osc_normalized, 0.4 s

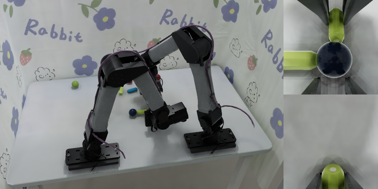R 271 -43 16, -1 -2 -100, -1 -100 2, 18. L 178 -38 21, 81 1 -58, 0 -100 -2, 22. Camera -660 162 864, 75 -13 -65, -17 -99 0

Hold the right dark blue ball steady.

[0.003, -0.001, 0.001, 0.000, 0.000, 0.000, 0.92, 0.002, -0.007, 0.000, 0.000, 0.000, 0.000, 0.52]
